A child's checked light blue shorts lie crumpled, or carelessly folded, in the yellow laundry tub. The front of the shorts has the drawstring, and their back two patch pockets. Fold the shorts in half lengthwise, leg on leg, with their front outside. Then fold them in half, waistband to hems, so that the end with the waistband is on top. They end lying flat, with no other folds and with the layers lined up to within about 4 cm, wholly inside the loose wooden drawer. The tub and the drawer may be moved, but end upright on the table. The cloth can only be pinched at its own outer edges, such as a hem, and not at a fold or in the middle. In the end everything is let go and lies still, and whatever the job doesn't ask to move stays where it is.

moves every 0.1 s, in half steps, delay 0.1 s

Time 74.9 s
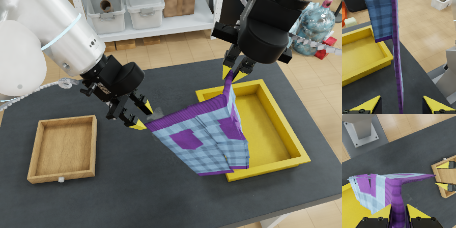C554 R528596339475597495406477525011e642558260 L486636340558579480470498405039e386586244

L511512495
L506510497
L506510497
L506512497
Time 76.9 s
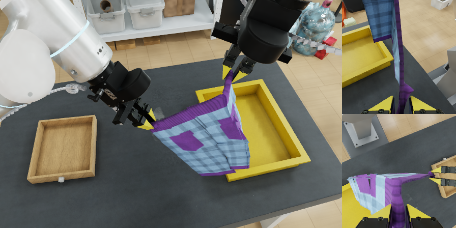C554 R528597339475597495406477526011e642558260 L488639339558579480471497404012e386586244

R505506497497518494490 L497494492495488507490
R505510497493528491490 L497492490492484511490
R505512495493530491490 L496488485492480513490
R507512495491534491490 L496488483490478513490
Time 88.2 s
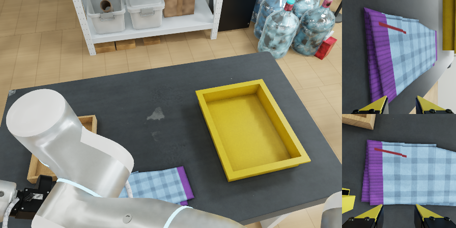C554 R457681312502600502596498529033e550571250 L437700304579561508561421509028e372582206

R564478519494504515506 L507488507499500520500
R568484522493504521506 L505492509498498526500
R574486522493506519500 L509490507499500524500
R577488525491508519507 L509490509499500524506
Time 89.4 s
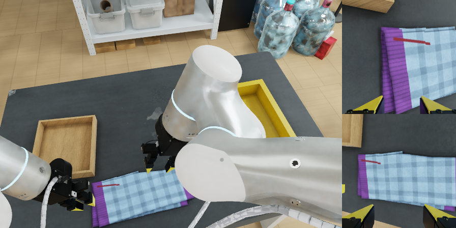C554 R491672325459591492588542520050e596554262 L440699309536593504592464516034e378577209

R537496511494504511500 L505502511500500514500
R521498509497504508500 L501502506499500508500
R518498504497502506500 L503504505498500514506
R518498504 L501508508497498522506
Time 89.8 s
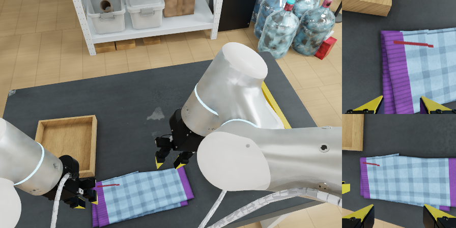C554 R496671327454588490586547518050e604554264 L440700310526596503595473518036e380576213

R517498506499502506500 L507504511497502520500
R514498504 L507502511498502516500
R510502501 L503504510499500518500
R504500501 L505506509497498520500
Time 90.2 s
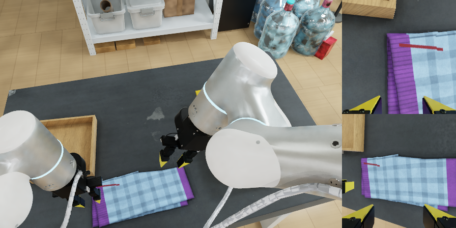C554 R498671328451587491585550517050e607554265 L440701311513599502597487519039e382575218

L507504509497500520500
L507502511498502516500
L505502509498500512500
L501502506499500508500
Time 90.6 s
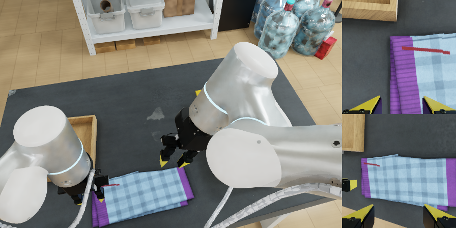C554 R498671328451587491585550517050e607554265 L442702313501600500598499520039e385574222

hold
hold
L496502497
L496502497
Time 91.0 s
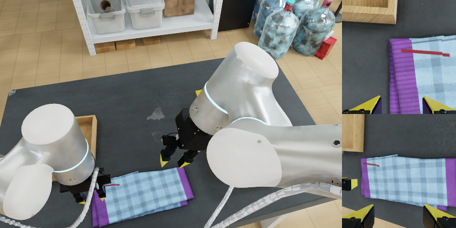C554 R499671328451587491585550517050e607554265 L442702313500600500598500519039e386574224

hold
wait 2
L498512500500498500500
L496522499500496500500
L496536497500494500500
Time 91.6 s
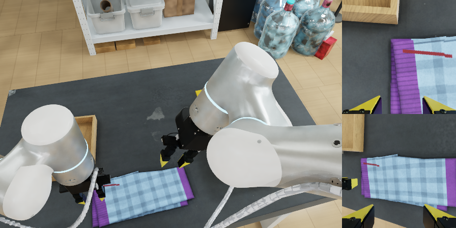C554 R499671328451587491585550517050e607554265 L441703314500600500598500521039e386574225

L497542495
L497542494498496500500
L499534494
L501528494
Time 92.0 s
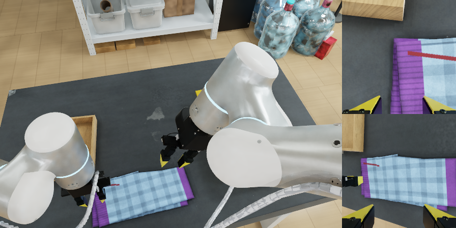C554 R499671328451587491585550517050e607554265 L440710314500600501597500524039e386576228

L501522496
L501520496
L501516496
L503514496498498498500
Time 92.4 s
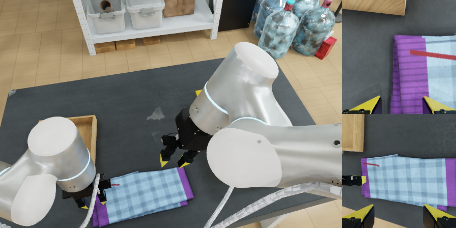C554 R499671328451587491585550517050e607554265 L440713314500600500597500524039e386577230

L502514498
L500514498
L500512498
L501510496500500500460
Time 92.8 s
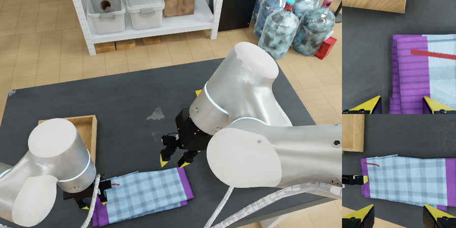C554 R499671328451587491585550517050e607554265 L440714314501600501597499525039e386578231

L501510494498500502460
L499510492498500502475
L499508490498500502482
L501508490496502499489
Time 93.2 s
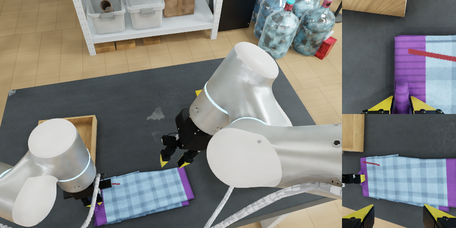C554 R499671328451587491585550517050e607554265 L440714315500600501597500526012e386578231

L501508490496502499489
L499508492498500500489
L499508492
L499508492
L499508492
L499508492
L499508492
L499508492
L499508492
L499508492
L499508492
L501508492
L499508492
L499508492
L501508492
L503494492
L505480493
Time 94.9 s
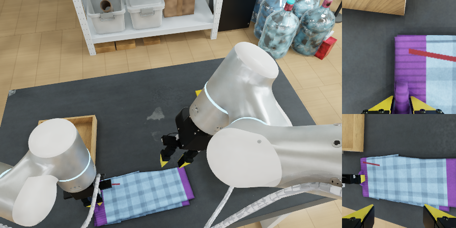C554 R499671328451587491585550517050e607554265 L440714314500600500597500525012e386577230

L516446498498496500490
L527418506502492500490
L540394518506486499490
L544384518504480499490
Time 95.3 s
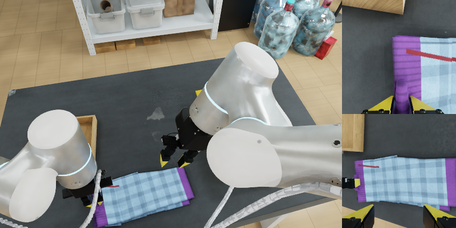C554 R499671328451587491585550517050e607554265 L444702312500600498595501532012e388574225

L546382521504474499490
L549380523506472501490
L550382521506472501490
L551382523506472499490
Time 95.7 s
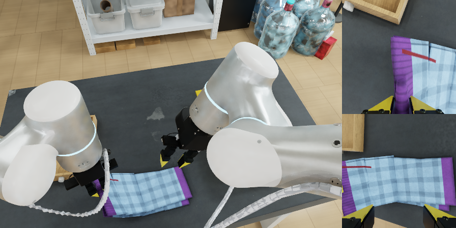C554 R499671328451587491585550517050e607554265 L453681314499600498585502553012e390569219

L543382522504472499490
L537384521504472499490
L514386528506470499490
L494388529506468501490
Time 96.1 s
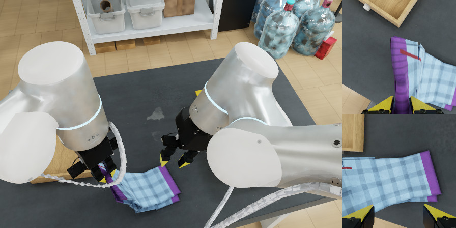C554 R499671328451587491585550517050e607554265 L459660317500600498571502570012e393567216

L467390532504464499490
L455392536504464499490
L442394536504462499490
L442394536504462499490
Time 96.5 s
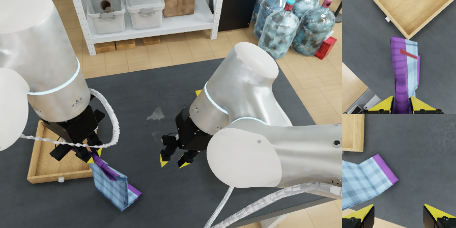C554 R499671328451587491585550517050e607554265 L451641321499600498550502587012e394565213

L436404538506460499490
L432412541506462499490
L428440536502468498490
L428460538502472498490
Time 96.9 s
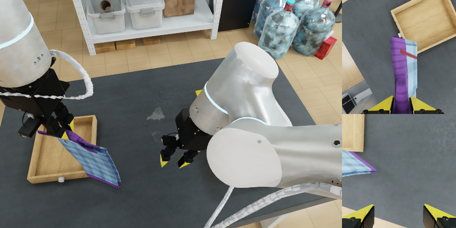C554 R499671328451587491585550517050e607554265 L438625327500600500526500597012e394565212

L435478533502474500490
L435490531500476500490
L433494531500476500490
L429498532500476500490
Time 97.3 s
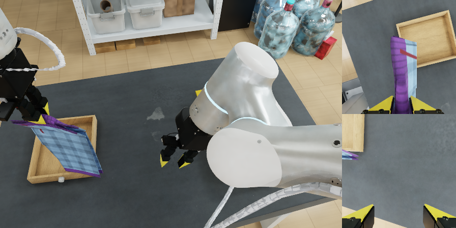C554 R499671328451587491585550517050e607554265 L426622333500600500508500600012e393566213

L451498521500486500490
L459498518500488500490
L463498517500486500490
L463500517500486500490
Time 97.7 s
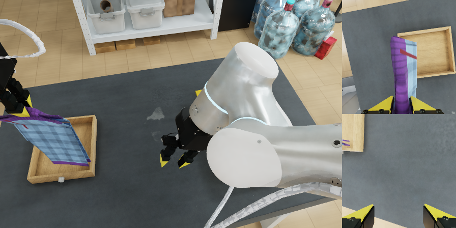C554 R499671328451587491585550517050e607554265 L417621337500600500498500600012e393566215

L468500516500490500490
L474500513500492500490
L481500509500494500490
L483502508500496500490
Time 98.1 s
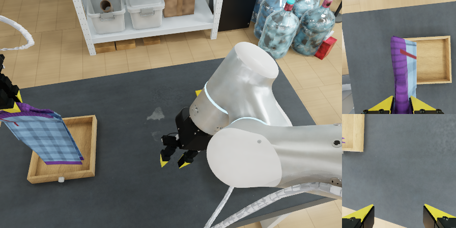C554 R499671328451587491585550517050e607554265 L412621339500600500492500600012e393567216

L487502506500496500490
L487502506500496500490
L487500506500496500490
L487500506500496500490
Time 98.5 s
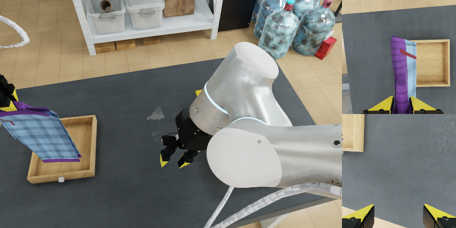C554 R499671328451587491585550517050e607554265 L409621340500600500489500599012e393567217

L489500507500496500490
L493502505
L496502501
hold
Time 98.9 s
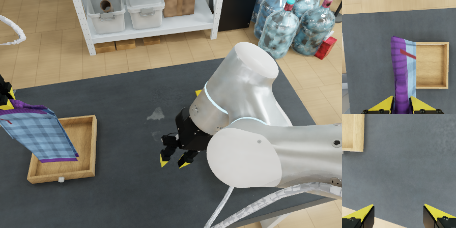C554 R499671328451587491585550517050e607554265 L408621341500600500488500599012e393567217

hold
hold
hold
hold
hold
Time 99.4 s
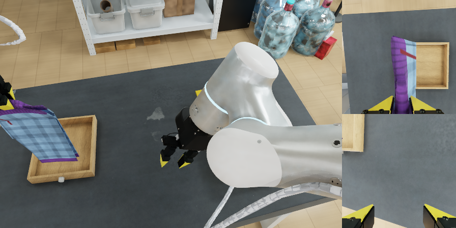C554 R499671328451587491585550517050e607554265 L408621341500600500487500599012e393567217

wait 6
L500510500
L502520498
L502546498
L502562498
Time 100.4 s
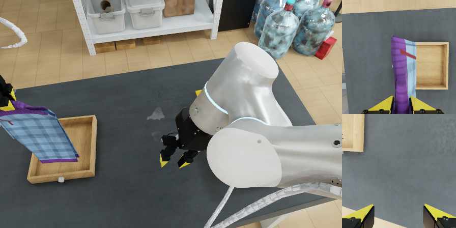C554 R499671328451587491585550517050e607554265 L408624342500600502487498599012e392567217

L499574506
L498576518
L500556514
L503554523
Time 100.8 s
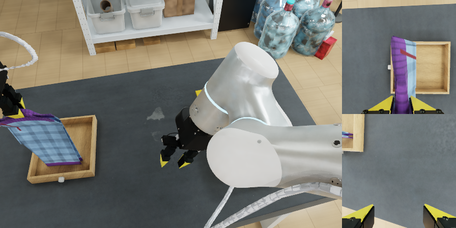C554 R499671328451587491585550517050e607554265 L407637344500600501487499599012e391569220

L500552540
L498556544
L497554550
L496552556
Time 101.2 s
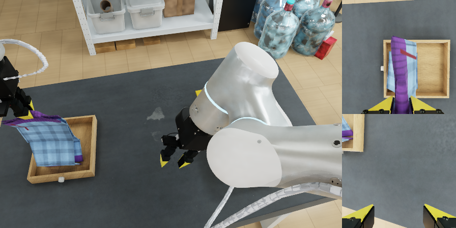C554 R499671328451587491585550517050e607554265 L406646353500600501488499599012e392571227

L496552560
L499536538
L500532542
L498532556
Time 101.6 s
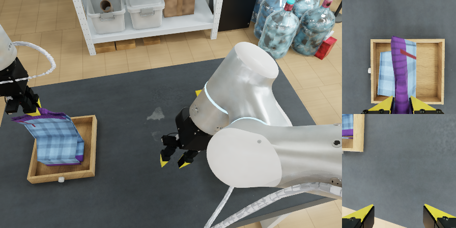C554 R499671328451587491585550517050e607554265 L405654361500600500487500599012e394575237

L497542566
L502532545
L503538539
L500546544
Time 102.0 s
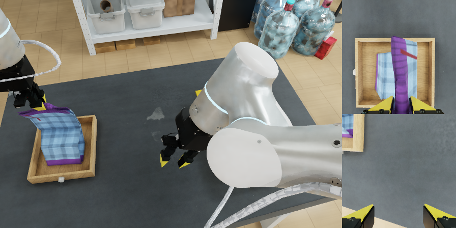C554 R499671328451587491585550517050e607554265 L404660371500600500487500599012e395580246

L501540533
L507540491
L511536461
L509540435
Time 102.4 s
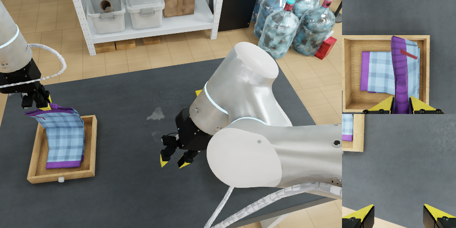C554 R499671328451587490585550517050e607554265 L404668372500600501487499599012e395582247

L508542426
L508538430
L507550449
L507564463
